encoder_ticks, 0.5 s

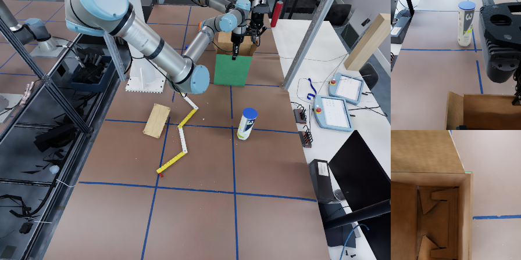R joints 45 -27 78 -106 118 56, 586 -30 233, 0 0 -100, -1 -100 0, 4. L joints -59 -150 -54 -144 -148 10, 703 44 303, -1 -62 -79, -100 1 0, 1. Camera 421 -1128 995, -4 57 -82, 100 7 0
2554,1741,2936,844,3390,2685,4,1373,338,1434,409,362,2165,1

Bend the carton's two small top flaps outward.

2554,1741,2937,844,3391,2685,0,1372,372,1355,452,360,2167,1
